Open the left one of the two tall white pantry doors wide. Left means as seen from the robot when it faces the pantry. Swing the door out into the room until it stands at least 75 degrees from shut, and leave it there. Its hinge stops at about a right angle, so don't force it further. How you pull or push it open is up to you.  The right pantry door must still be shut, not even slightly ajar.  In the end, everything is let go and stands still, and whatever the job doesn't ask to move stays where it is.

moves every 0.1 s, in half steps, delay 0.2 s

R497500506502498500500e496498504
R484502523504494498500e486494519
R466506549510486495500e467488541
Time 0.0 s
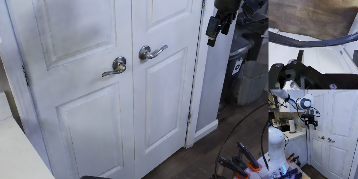C539 R562641479495600504439500421088e629549379

R441510581515474493500e444480569
R415520610521464490500e418478597
R389532632523454488500e396482621
R366550644525446486500e376490641
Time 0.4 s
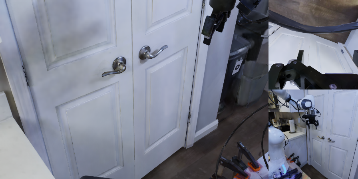C539 R558641485495599509444504417088e626548383

R342568648527440484500e361506656
R324588645527434486500e351524663
R307606635525430488500e347544664
R299622619523428490500e347564658
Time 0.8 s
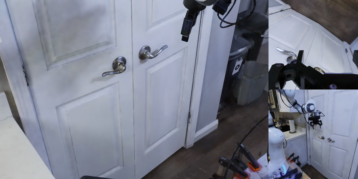C539 R539647503496598522467519407088e611547399

R300634599521430490500e352582647
R306640579521432492500e361596632
R318638560520436496500e375602615
R337630544516442499500e392602596
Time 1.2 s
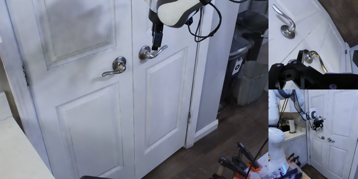C539 R511665517491595530502531405088e591554420

R364614532514450501500e412596578
R392590523512460501500e433580558
R423558521510472501500e455560540
R453528518508482499500e474536524
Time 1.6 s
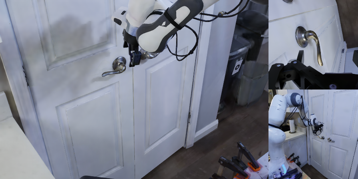C539 R489685520482593533528537411088e576567433

R473506516506488499500
R485496513504492500500
R491494511504494500500
R493496509
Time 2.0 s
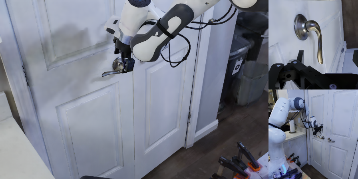C539 R482691521479592533535539414088e571573437

R495498508
R497500506
R497502506
R498504504
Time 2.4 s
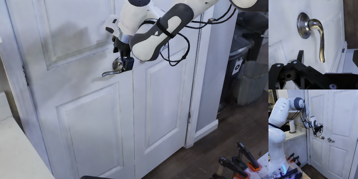C539 R481690522479592534536540416088e571573437

hold
hold
hold
hold
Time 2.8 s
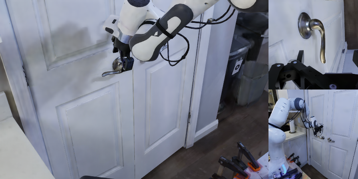C539 R481691523479592534537540416088e571573438

hold
R494514503500500502460
R486532505500500502460
R481552512500500500460
R475568516500500500464
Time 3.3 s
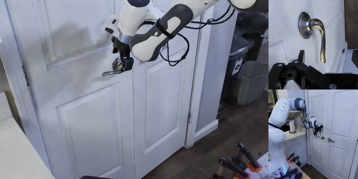C539 R481691523479592534537540416080e570574438

R472574520500500500473
R472574524502500502482
R474564524502500502491
R478552524
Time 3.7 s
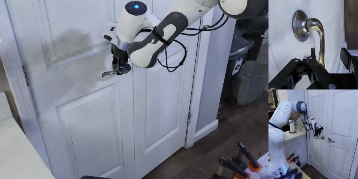C539 R478700524478592533538539416045e567580442

R482536522
R488524519
R491512515502500500478
R495506510502500498478
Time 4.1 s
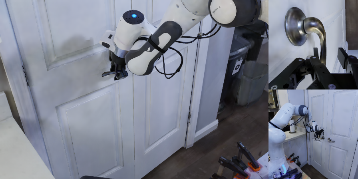C539 R476709526477592533538539416040e564587445

R497502508502500498464
R499502506502500498473
R502502502502500498482
R504504498502500498487
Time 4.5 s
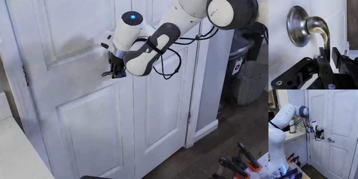C539 R475709528477591533537540416016e563589446

R507504491502504498487
R511504483502508498487
R519504466500514500490
R526504450500520500490
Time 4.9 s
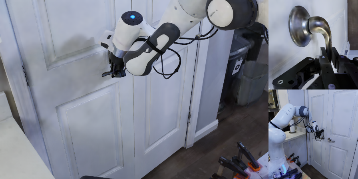C539 R474709528477591534537540416014e563589445

R536504425498526502490
R544504402496530504490
R548504381495534506490
R549504367495536506490
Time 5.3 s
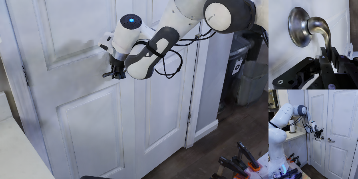C539 R476709526479590538532543415014e560587441

R542504380493530507490
R538504376493530509490
R531504373493530511490
R527504387495526508490
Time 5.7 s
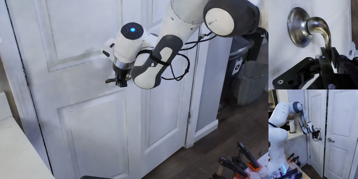C539 R480709514483590541518544412014e557582430

R522504382495528510490
R520504376495528510490
R515504390495524510490
R510504385495526512490
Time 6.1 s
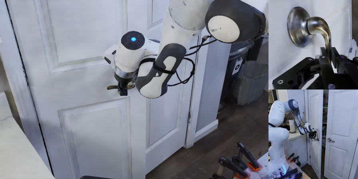C539 R483709503486589543506544411014e555578419

R506504379495528514490
R505504393495524514490
R500504386495526514490
R496504382495528516490
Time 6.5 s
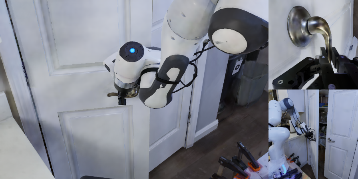C539 R484709491488588546494546411014e553576408

R495504396495524514490
R489504395497526514490
R485502393499528514490
R486502411499524512490
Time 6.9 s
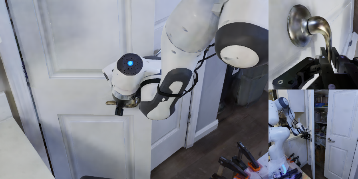C539 R483709478488587548482545413014e552575397

R482502407501526512490
R478502404501528514490
R481502419501524510490
R475502416503526512490
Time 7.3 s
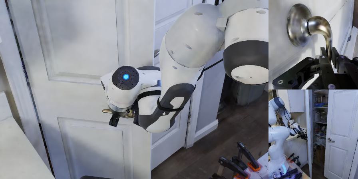C539 R480709466489586550470545416014e553576386

R470500412505528512490
R476500428505526508490
R469500422505526510490
R465500419505528510490
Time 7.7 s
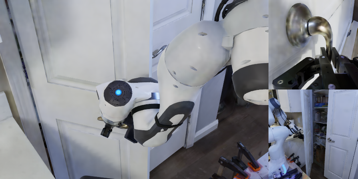C539 R476709455489584553459545421014e553579376

R470500432505524508490
R464500429507526507490
R457498423509528509490
R464498435507524507490
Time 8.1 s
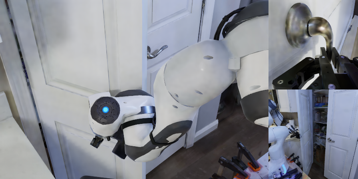C539 R471709445491582557448545427014e554583367

R454498430509526509490
R448498428509526509490
R457498437507524507490
R453498440507522507490
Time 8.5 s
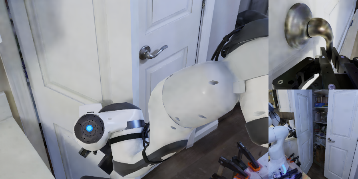C539 R464709436494579561439546435014e553588360

R455498444507522507490
R458498449506520505490
R462496455504518506490
R467496461504516504490
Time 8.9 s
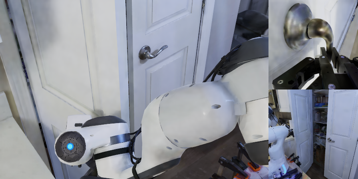C539 R458709429497576565432547443014e552594356

R471496466502514504490
R477496470500512502490
R482496475500512502490
R484496477498510502490
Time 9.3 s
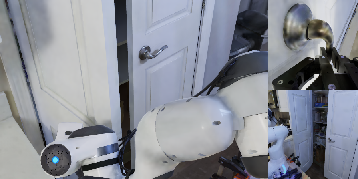C539 R453709425499573568428547449014e551599354

R486496477498510502490
R484496477498510502490
R486496479498510500490
R490496481498510500490
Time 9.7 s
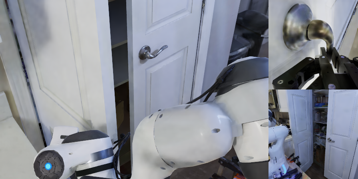C539 R451709423500572570426547452014e550602353

R495496484496508500490
R499496488496506500490
R501496490494506501490
R501496490494506501490
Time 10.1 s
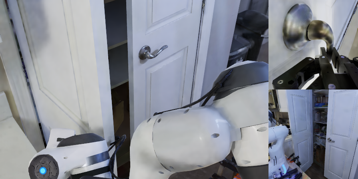C539 R449709422501571571425547454014e549604353

R501496490494506501490
R503496490496504498490
R503496492
R505496492
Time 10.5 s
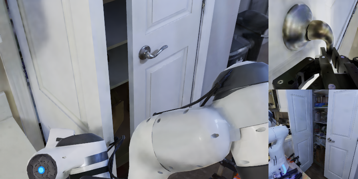C539 R449709422502571570424547454014e549604354

R502498496498500500526
R500500500500500500526
R500498500500500500525
R504500502500500500517
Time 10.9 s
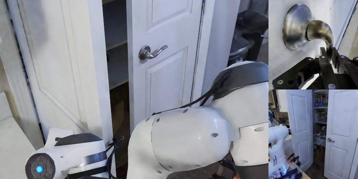C539 R448709421502572569424546454019e549604354

R504488498502500500508
R503474490
R494446472
R488422457
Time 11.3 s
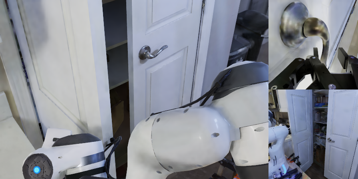C539 R447708420502572569424546454040e549604354

R481412445500500498540
R479410444500500498540
R487440467502498498540
R495468490502498498536
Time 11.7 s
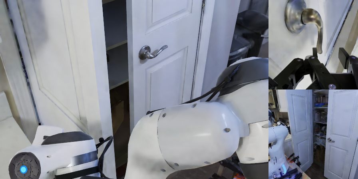C539 R443697412502572569423545455047e551602353

R505492510504498496528
R508504517506498496520
R508506517504498498511
R505506516504496498500
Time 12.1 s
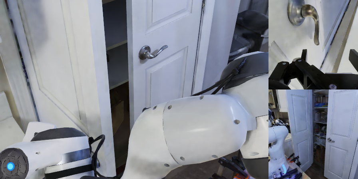C539 R441691407502573568423545455081e551599353

R505506516
R503504512
R501504508
R498504502
